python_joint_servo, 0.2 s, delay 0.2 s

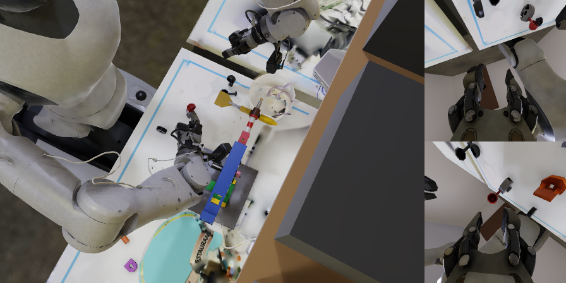R joints 8 -80 -57 -80 104 -9 43, 275 71 107, -40 77 -49, -33 -62 -71, 42. L joints -34 -70 88 -80 -81 -21 -74, 297 297 193, -60 -25 -76, -3 -94 33, 44. Camera 508 -254 1199, -13 26 -96, 90 44 0
right.servo_j([0.132, -1.399, -0.986, -1.399, 1.815, -0.158, 0.755])
right.gripper.move(0.042)
left.servo_j([-0.594, -1.224, 1.532, -1.393, -1.417, -0.366, -1.291])
left.gripper.move(0.044)

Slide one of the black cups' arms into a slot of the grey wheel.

right.gripper.move(0.044)
left.servo_j([-0.482, -1.166, 1.533, -1.309, -1.594, -0.202, -1.312])
